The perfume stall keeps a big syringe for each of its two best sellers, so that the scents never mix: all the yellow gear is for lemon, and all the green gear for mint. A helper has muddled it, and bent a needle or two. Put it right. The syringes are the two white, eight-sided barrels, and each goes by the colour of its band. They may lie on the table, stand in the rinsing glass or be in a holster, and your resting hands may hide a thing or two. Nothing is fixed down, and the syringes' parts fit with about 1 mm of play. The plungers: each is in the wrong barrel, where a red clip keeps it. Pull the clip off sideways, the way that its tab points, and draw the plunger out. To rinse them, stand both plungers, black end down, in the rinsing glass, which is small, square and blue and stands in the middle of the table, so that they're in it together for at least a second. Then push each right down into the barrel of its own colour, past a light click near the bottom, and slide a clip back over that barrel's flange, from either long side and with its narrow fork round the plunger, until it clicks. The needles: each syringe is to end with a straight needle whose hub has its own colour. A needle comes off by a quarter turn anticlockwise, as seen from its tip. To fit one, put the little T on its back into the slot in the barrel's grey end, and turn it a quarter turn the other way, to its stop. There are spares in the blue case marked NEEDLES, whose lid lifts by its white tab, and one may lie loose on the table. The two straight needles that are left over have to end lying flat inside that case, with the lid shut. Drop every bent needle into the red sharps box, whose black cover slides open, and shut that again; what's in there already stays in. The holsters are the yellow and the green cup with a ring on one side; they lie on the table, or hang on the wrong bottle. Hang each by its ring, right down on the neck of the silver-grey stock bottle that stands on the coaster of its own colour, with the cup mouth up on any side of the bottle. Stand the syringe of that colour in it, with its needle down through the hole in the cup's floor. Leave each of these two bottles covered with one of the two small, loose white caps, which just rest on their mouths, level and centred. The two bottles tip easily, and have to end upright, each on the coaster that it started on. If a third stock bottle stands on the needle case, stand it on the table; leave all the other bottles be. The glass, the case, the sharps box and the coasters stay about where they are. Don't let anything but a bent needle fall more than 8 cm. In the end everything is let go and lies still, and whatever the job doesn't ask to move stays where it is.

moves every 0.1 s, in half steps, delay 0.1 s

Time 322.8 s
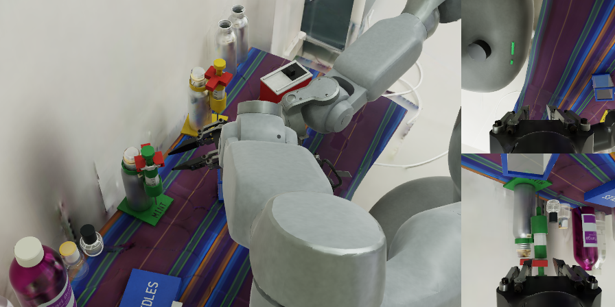C552 R474729423406523476526502403035e611693500 L534719407533581548406525523029e516608295

R538472491
R526478491
R511492496
R502502502
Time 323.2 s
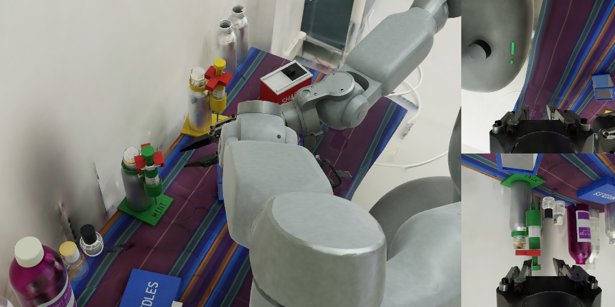C552 R479725421406523475526502403035e614691501 L534719407533581548406525523029e516608295

R501502504
R501502504
hold
hold
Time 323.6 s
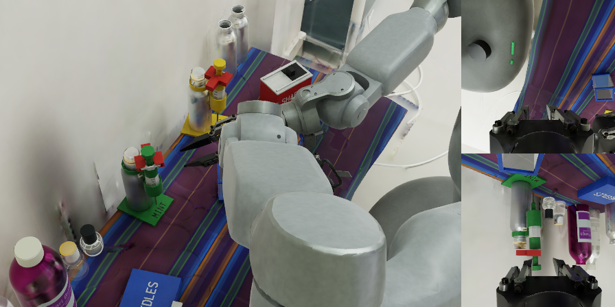C552 R479725421406523475526502403035e614691501 L534719407533581548406525523029e516608295

hold
hold
hold
hold
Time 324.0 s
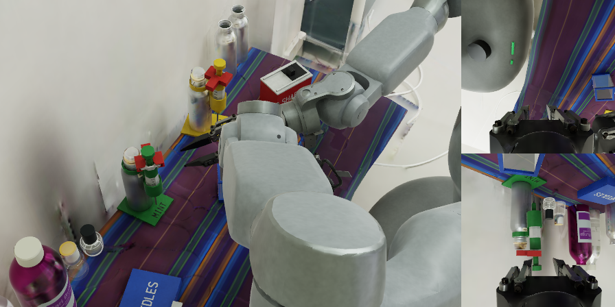C552 R479725421406523476526502403035e614691502 L534719407533581548406525523029e516608295

hold
hold
hold
hold
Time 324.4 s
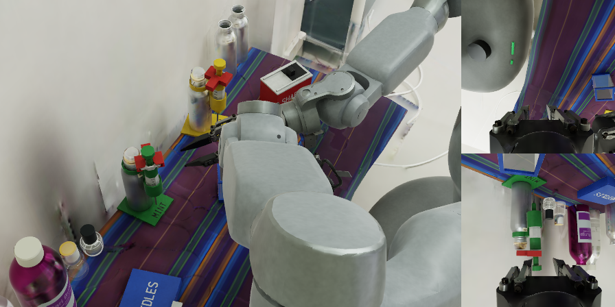C552 R479725421406523476526502403035e614691502 L534719407533581548406525523029e516608295

done
